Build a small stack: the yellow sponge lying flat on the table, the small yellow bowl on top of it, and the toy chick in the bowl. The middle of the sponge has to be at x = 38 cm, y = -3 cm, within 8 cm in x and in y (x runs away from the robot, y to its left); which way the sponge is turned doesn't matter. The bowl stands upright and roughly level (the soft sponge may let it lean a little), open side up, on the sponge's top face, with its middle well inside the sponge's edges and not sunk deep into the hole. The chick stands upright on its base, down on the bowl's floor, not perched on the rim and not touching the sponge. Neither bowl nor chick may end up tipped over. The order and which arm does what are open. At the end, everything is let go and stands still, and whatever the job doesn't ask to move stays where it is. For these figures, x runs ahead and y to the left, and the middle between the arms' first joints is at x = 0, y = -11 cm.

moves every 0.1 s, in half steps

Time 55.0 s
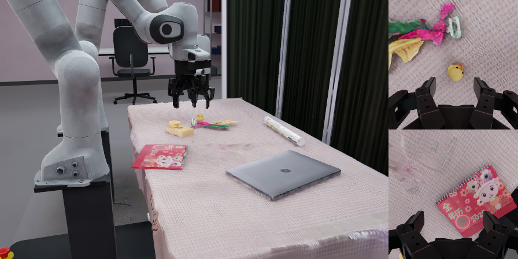C519 R490576531500600500433500426085e398456482 L506603637500600500408501539056e419465620

hold
L498518501
L498530500
L496540499
L496542499
L496534499
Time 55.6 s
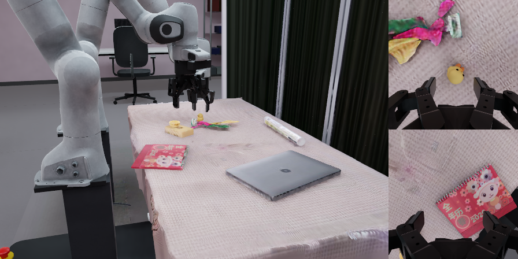C519 R490576531500600500433500426085e398456482 L506608637501600500408501539056e422467621

L498528500
L498522500
L500520500
L500520500
L500522500
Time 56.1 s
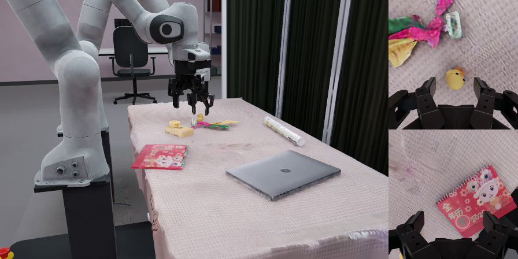C519 R490576531500600500433500426085e398456482 L506612637501600500408501539056e424469621

L500516500
L500512500
L502506500
hold
hold
hold
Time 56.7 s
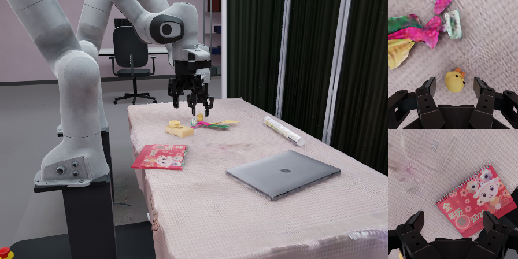C519 R490576531500600500433500426085e398456482 L506614637501600499408501539056e426469621

L502500500502498500460
L502500500502498500460
L502500500500498500460
L502500500500498500460
L502500500500498500467
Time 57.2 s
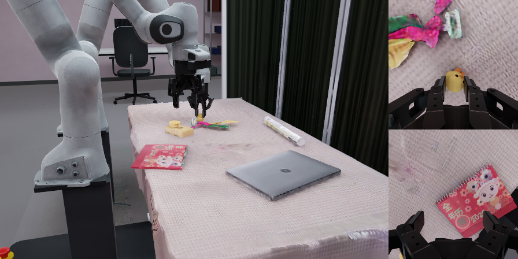C519 R490576531500600500433500426085e398456482 L506614637501600500408501539026e426469621

L500500500500498502474
L500500500500498502474
L500500500500498502474
hold
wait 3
L498480500
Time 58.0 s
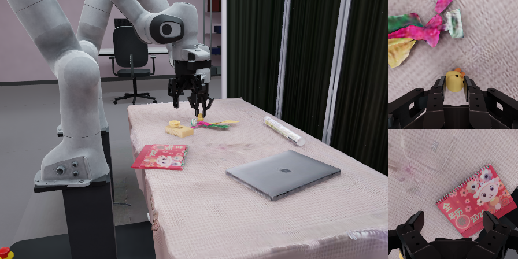C519 R490576531500600500433500426085e398456482 L506614637500600500408500539026e425469621

L498458500
L492422490
L482390481
L463392458
L446406435
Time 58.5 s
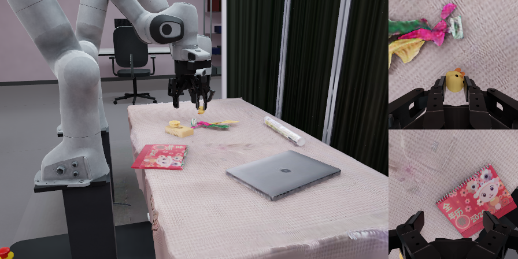C519 R490576531500600500433500426085e398456482 L507603636499600500408499538026e419465619

L431430421
L419458412
L413474409
L414484413
L414488413
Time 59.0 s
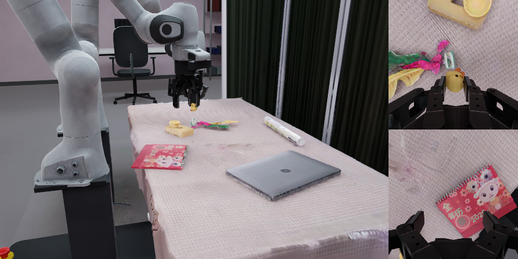C519 R490576531500600500433500426085e398456482 L497597621498600500408498539026e408460614

L418488414
L422488417
L424488417500498494490
L429490423500498492490
L434490432500500492490
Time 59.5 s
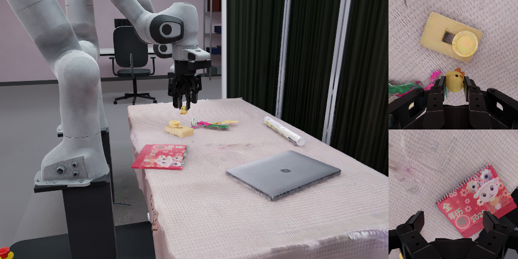C519 R490576531500600500433500426085e398456482 L487597608497600500408497539026e400457610

L450492453500500494490
L456494462500500494490
L463496468498498493490
L465498469498498493490
L466500471498498493490
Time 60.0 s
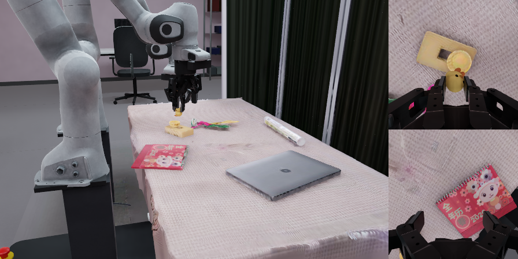C519 R490576531500600500433500426085e398456482 L480597600498600500408498539026e396456608

L469498474
L474496479
L479500485
L481504487
L483510487
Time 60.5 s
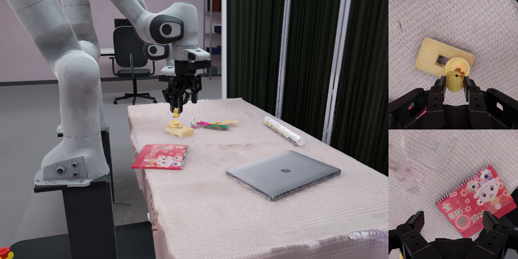C519 R490576531500600500433500426085e398456482 L479598598498600500408498538026e395456608

L483512487
L484510488
L486506488
L488504491
L490504491
L490504491
L490504491
L490504491
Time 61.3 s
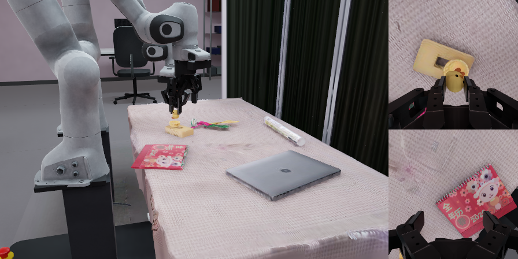C519 R490576531500600500433500426085e398456482 L478599598499600500408499538026e395456608

L490504491
L490504491
L491500494
L494498499
L498494500
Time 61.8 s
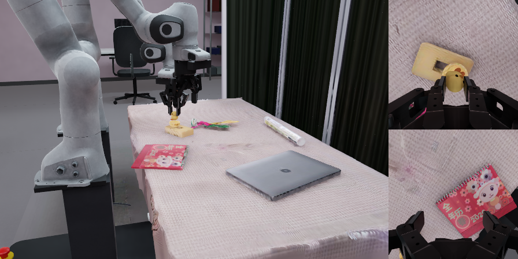C519 R490576531500600500433500426085e398456482 L476600597500600500408500538026e395456607

L500494502
L500494502
L500494502
L500494502
L500494502
L500494502
L500494502
L500494502
L498496501
hold
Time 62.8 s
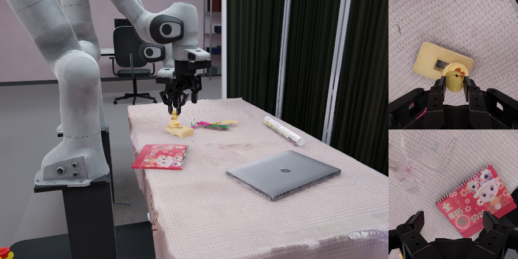C519 R490576531500600500433500426085e398456482 L477599597501600500407501538026e394456607

hold
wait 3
L500512500
L500520500
L500524500
L502528500
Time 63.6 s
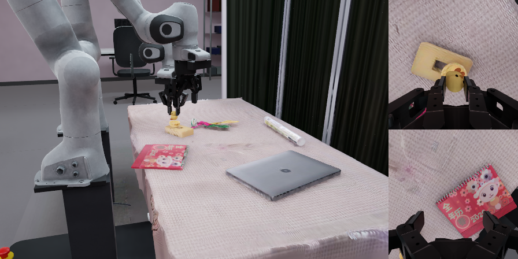C519 R490576531500600500433500426085e398456482 L476600597501600500407501538026e394456607

L504532499
L504532499
L506530500
L506530501
L508532502
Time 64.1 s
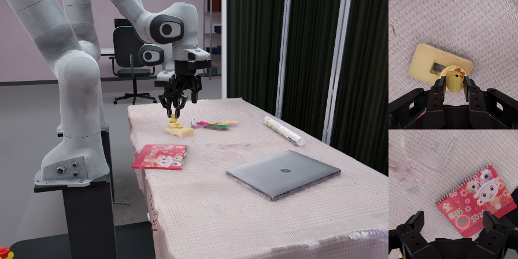C519 R490576531500600500433500426085e398456482 L475603596501600499407501538026e397457607

L508526502
L507522504
L507516504
L509514504
L509512504
L509512504
L509512504
L509512504
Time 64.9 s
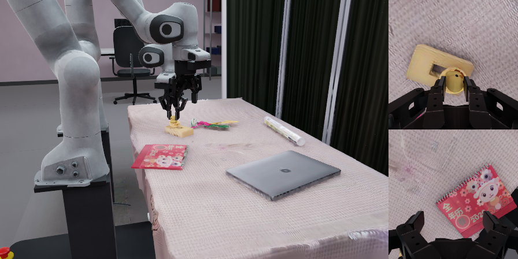C519 R490576531500600500433500426085e398456482 L475605596501600499408501538026e399457608

L509512504
L507512504
L507508504
L507504504
L509500504
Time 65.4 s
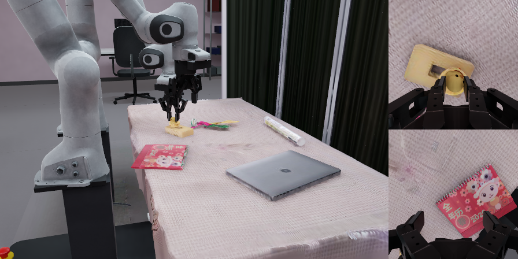C519 R490576531500600500433500426085e398456482 L475606596500600500408501538026e401457608

L509498504
L507498504
L507500504
L507500504
L507500504
L507500504
L507498504
L505498503
L503500503
hold
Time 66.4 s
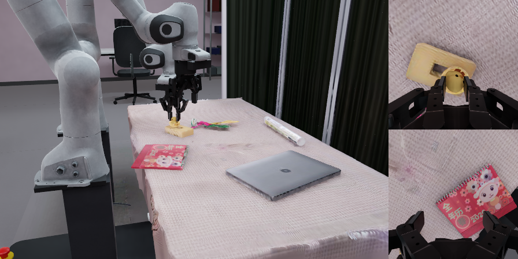C519 R490576531500600500433500426085e398456482 L476606597501600500408501538026e401458608

hold
L501500502501500502530
L501498502501500502530
L501498502500500502530
L500498502500500502522
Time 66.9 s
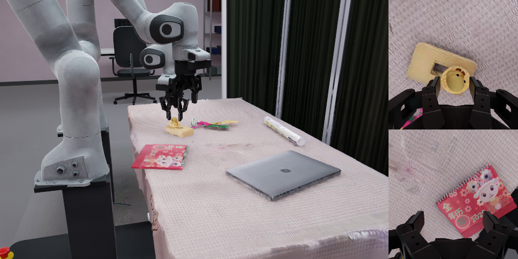C519 R490576531500600500433500426085e398456482 L476606597501600500408501538043e402458608

L498500501500500502513
hold
hold
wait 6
L498474500
L498448500
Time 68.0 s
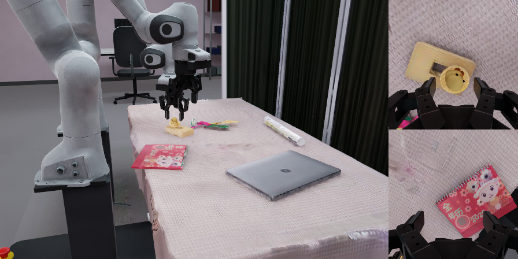C519 R490576531500600500433500426085e398456482 L476606597499600500407500538056e400457608

L494410500
L487378501
L475364500
L463362501
L455380499501502494500
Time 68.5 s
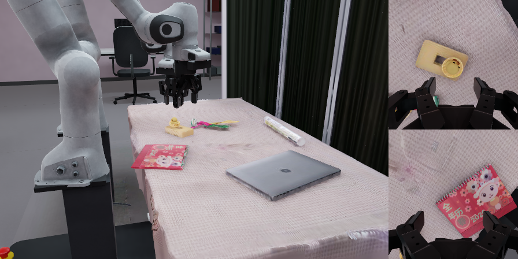C519 R490576531500600500433500426085e398456482 L476588598498600500407498537056e384455607

L453398497
L460436496
L467466494
L473490493
L477500494
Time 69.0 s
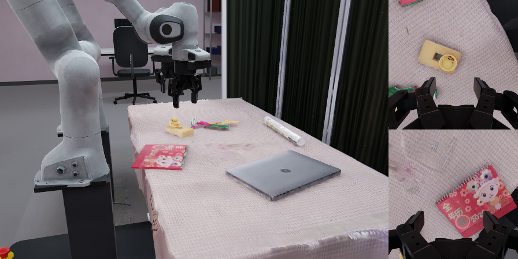C519 R490576531500600500433500426085e398456482 L472577599500600501407499537056e370456606

L481504493
L483502492
L485500492
L485498492
L487498493
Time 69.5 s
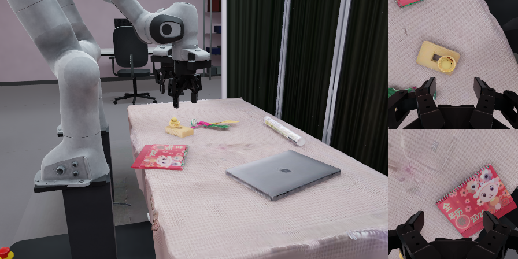C519 R490576531500600500433500426085e398456482 L472578598499600501407499537056e369456606

L487498495
L489498495
L491498496
L491498496
L491498496
L491498496
L491498496
L492498498
L496498499
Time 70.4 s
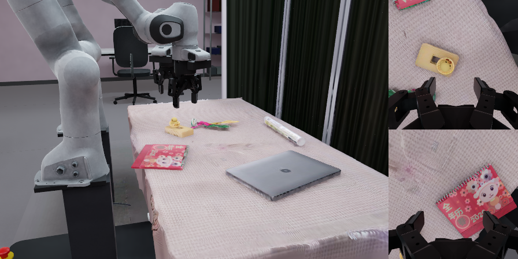C519 R490576531500600500433500426085e398456482 L470578598499600500407499538056e368456606

hold
hold
hold
hold
hold
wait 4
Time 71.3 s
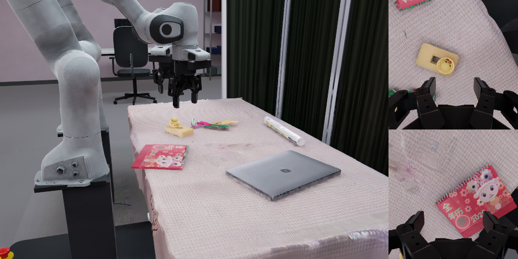C519 R490576531500600500433500426085e398456482 L470577598500600500408500538056e367456606

hold
hold
hold
hold
hold
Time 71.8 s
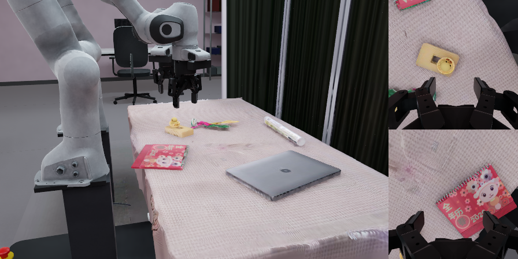C519 R490576531500600500433500426085e398456482 L470577598500600500408500538056e367456606

hold
hold
hold
hold
hold
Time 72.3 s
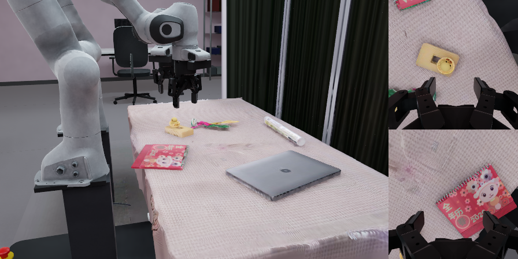C519 R490576531500600500433500426085e398456482 L470577598500600500408500538056e367456606

done
